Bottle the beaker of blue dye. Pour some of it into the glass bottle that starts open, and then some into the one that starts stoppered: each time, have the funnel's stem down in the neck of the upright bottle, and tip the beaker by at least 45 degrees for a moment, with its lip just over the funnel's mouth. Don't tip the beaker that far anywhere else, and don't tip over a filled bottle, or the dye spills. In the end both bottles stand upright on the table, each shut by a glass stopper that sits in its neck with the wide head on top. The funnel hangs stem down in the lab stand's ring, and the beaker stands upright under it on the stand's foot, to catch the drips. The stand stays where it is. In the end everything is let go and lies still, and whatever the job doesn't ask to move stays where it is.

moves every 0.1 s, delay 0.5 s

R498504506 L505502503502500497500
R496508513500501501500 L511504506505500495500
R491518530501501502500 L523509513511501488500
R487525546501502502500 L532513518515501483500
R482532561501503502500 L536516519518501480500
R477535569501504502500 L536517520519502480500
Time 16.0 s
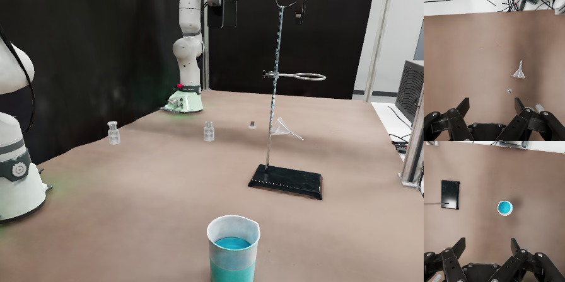C521 R508502369499600503473503404088e393442400 L597495582501600502464503407088e493442640

R473536572502504502500 L536516519519502479500
R471536572502504502500 L536516518519502479500
R471536570503505502500 L533515511518504479500
R471536569503505502500 L530514504517506480500
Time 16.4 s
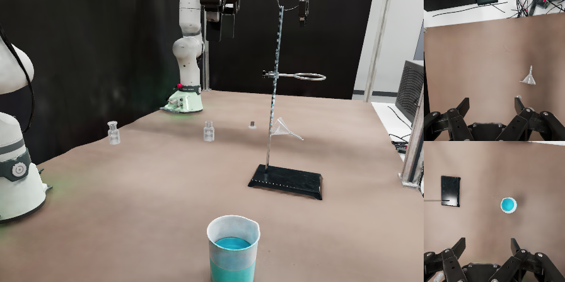C521 R507508376496600504473502404088e392442401 L604496587513598512464516408088e493442639

R471535569503505502500 L525512495515511481500
R470535569503505502500 L521511490514514482500
R469534569503505502500 L517509485513517482500
R467533568503505502500 L514509482513518482500
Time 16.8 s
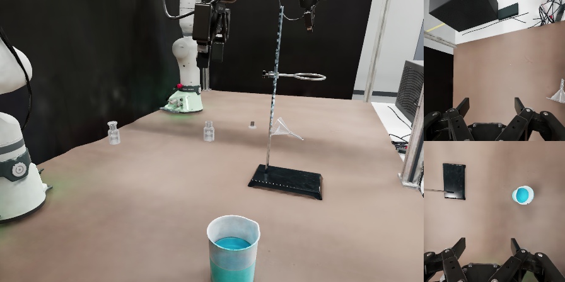C521 R501520397491600504471501404088e388441405 L616501592533589531469541414088e493442638

R465531567503505502500 L509509480512519483500
R463530566503505502500 L505509479512519483500
R461528565503505502500 L500512475512521485500
R459527564503506502500 L496515473511522487500
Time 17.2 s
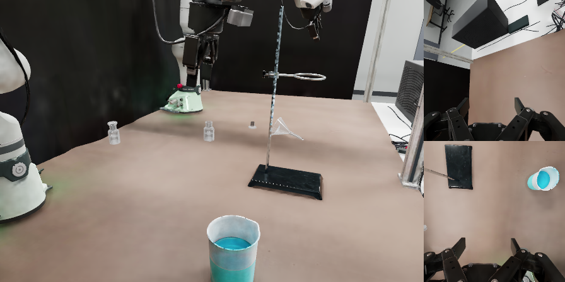C521 R494533418487599506468501405088e385440408 L625506591553575539470560425088e494443637

R456526563503506502478 L486523467510524491500
R454525562503506502478 L478529464509525494500
R452523560503506502479 L471533462508526496500
R450522559503506503500 L467534462508526497500
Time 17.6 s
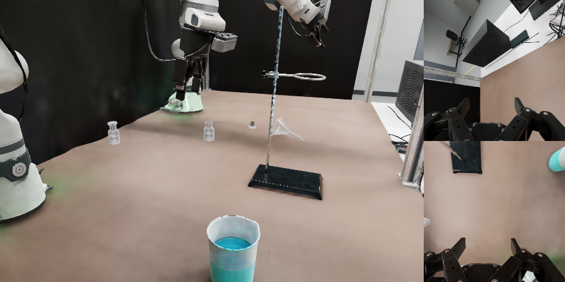C521 R485544439482598508465501406088e384440410 L630509584573559536469574440088e494443637

R448520557502505503500 L465534463508526498500
R447519556502505503500 L464534464508526498500
R444517555503506503500 L462534468508526498460
R443516554503506504500 L460536471508526499460
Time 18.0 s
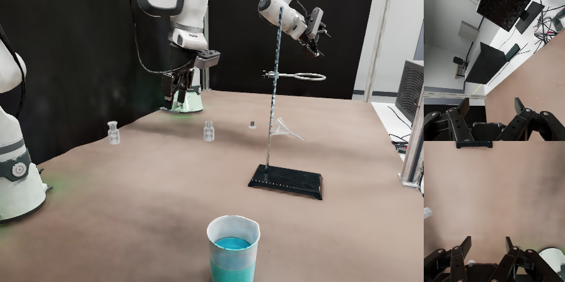C521 R473554458478597510462501408068e383440413 L628518573585549521463582457088e493443636

R441515551503506504500 L453542480509524503460
R439514549503506504500 L446546487509523506467
R438514549502506503500 L441549494510523508484
R438513548502505503500 L437548498510523508490
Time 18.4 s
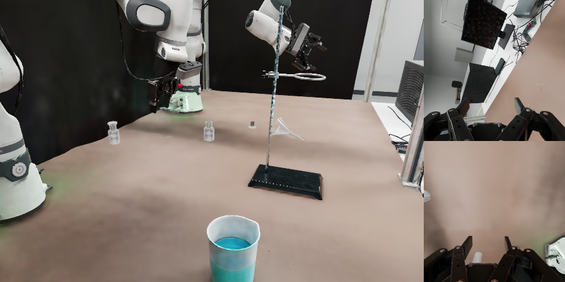C521 R457561476474596512459501409066e382440415 L619530561589546501455586475087e493443636

R438513549502505503500 L435547501510523508500
R438514550503505504500 L434546503509522508500
R440515549503506505500 L435544503509522508500
R441516548502506505500 L436543503509522508500
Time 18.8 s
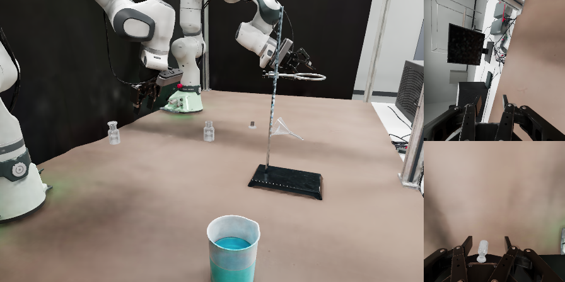C521 R439566492470594516456501410066e379441418 L606544554584551483448585496040e493443636

R449518543502505505500 L448542500508519507500
R456520538502505505500 L459543496507517507500
R470525529502504505500 L479541491505511505500
R481529521502504504500 L494539488503507503500
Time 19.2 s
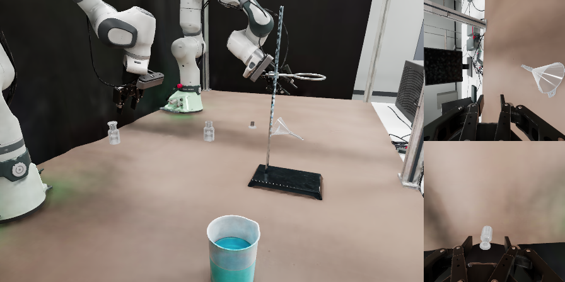C521 R420570507468593518453501412066e377441420 L587561553572562470441578518035e493443635

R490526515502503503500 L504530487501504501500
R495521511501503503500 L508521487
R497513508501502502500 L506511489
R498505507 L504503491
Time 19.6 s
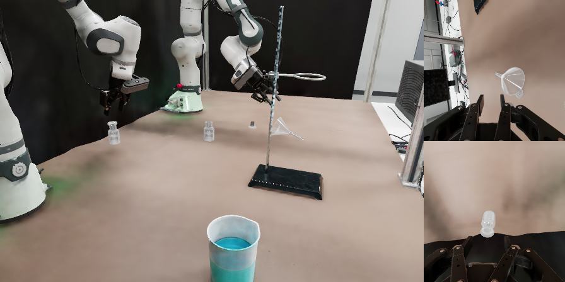C521 R404575518466592519451500413066e381442424 L572574554561570462440572536035e494444634

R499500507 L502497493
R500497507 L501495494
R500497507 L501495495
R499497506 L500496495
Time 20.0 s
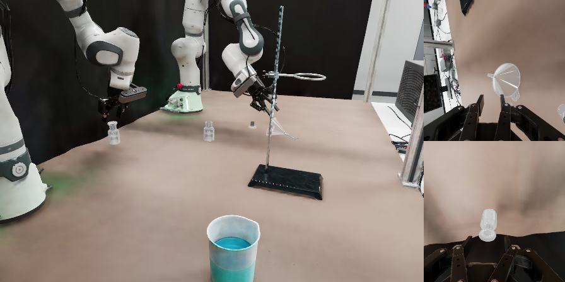C521 R401584521464591521449499414066e388444428 L572584552558573462440569541035e501447630

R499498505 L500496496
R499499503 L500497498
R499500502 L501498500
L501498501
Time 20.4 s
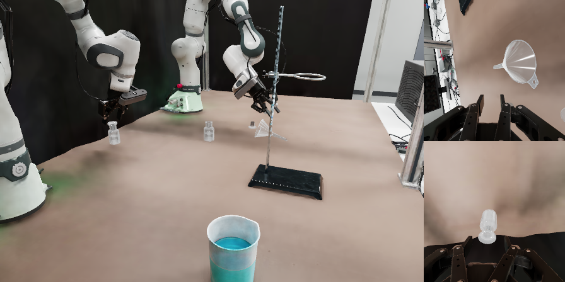C521 R401584521464591521449499414066e390444428 L572585551557573462440569541035e503448629

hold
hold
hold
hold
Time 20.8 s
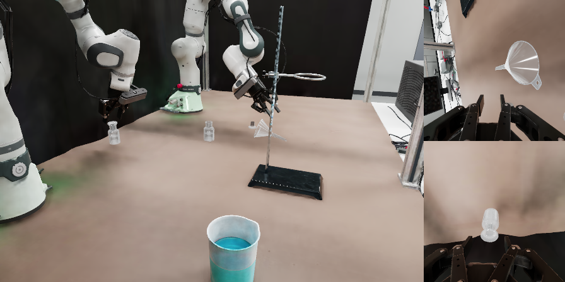C521 R401584522464591522449500414066e390444428 L572584550558572461441570540035e503448629

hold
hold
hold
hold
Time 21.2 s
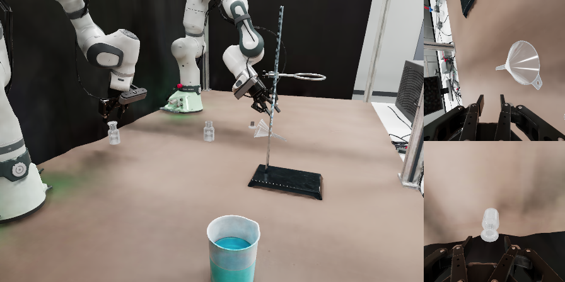C521 R401584522464591522449500414066e390444429 L573584550558571461441570540035e503448629

L495497500500499500500
L489496499500498500500
L473491495500495501500
L458487492500492501500
L445482490501491500500
L438478491502490498500
L445484493502490498500
L455492494502490498500
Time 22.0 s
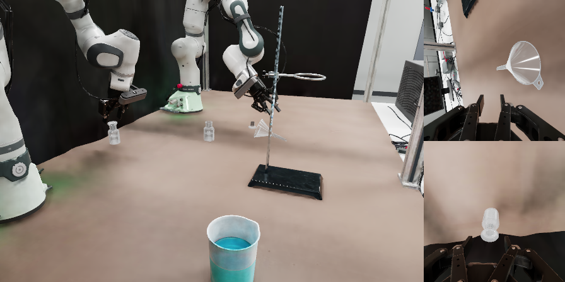C521 R401584523464591522448500414066e390445429 L572583550558571461441570539035e502447629

L477505498503493498500
L495517499504496499500
L505521502504497501500
L507523502503497502500
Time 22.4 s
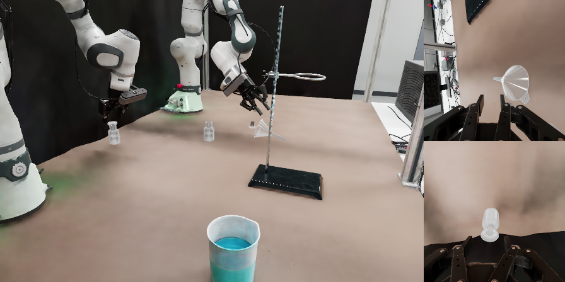C521 R401584523464591522448500414066e390445429 L558579544560572465436569532035e494445630

L505520499503498503500
L503516497502499503500
L502512496501499502500
L502510497
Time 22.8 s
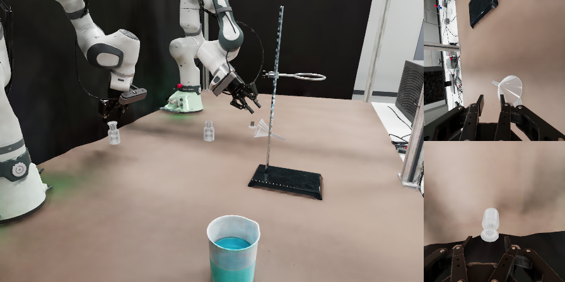C521 R401584523464591522448500414066e390445429 L550577541565569468437572529035e488443630

L501509497
L501509497
L501508497
L501507498
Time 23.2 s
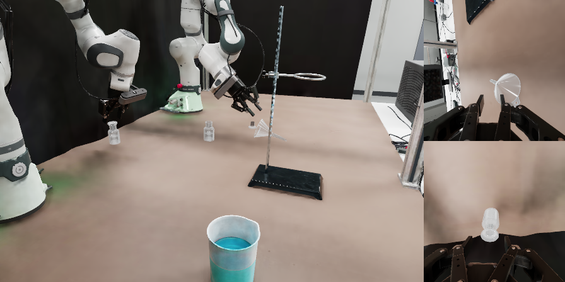C521 R401584523464591522448500414066e390445429 L551580542565570470436571529035e490444628

L500505499
hold
hold
L499497500
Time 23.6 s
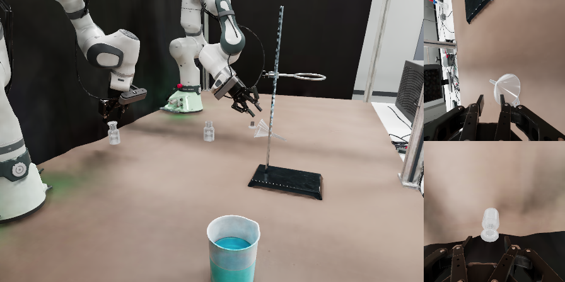C521 R401584523464591522448500414066e390445429 L551581542564570470436571529035e491444628

L499497500
L499497501
L499497501
L499497501
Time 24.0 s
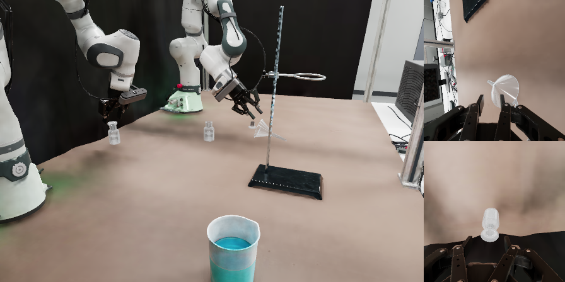C521 R401584523464591522448500414066e390445429 L552583541564571471435570529035e493445626

L500497502
L500497502
L500497502
R500504499 L504501501
R500507499 L507505499
R500512499 L511511497501501500500
R500517499 L514517493
R499517498 L517523490
R499516497 L519529487
R499511497 L517529487500503502500
R500507497 L514527488500503502500
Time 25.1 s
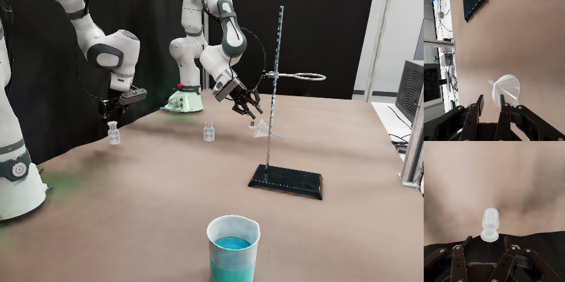C521 R401584523464591522448500414066e391445429 L552583542564571471435570529035e493446626

R501504497500497498500 L509521490
R501503497500497498500 L506515492
R501503497500497498500 L503510494
R501503497500497498500 L503508495
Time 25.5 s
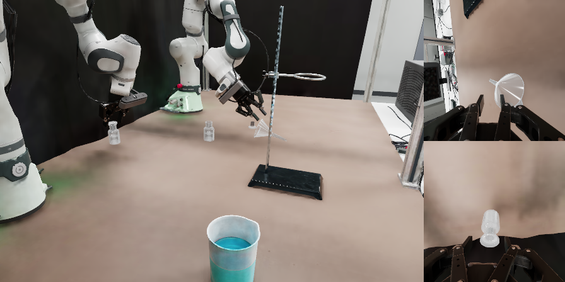C521 R400588523463590523447500415066e394446430 L557586541565571472435571529035e496447624

R501503497500498498460 L502507497
R501503496499499499460 L500506497
R502503496499499499460 L498504498
R502502497499499499460 L497502498
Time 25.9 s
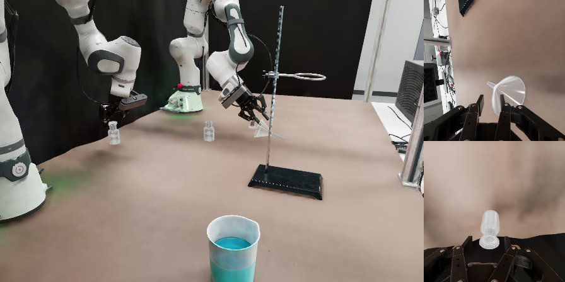C521 R400589523463590523447499415066e395446431 L559590539564572472435570530035e501450621

R502501498499500500461 L498500498
R502501498499500500461
R502501498499501500461
R502501498
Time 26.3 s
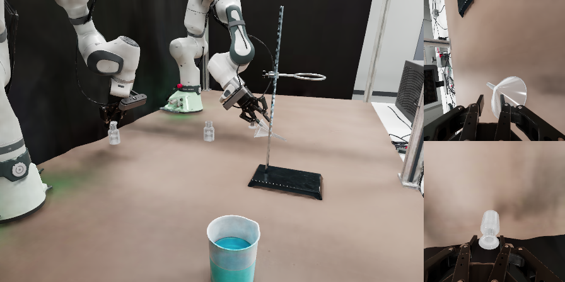C521 R400589523464590523448500415043e395446431 L560591539564571471435570531035e503451621

R502501498
R502501498
R502501498
R502501498 L499499501500500500464
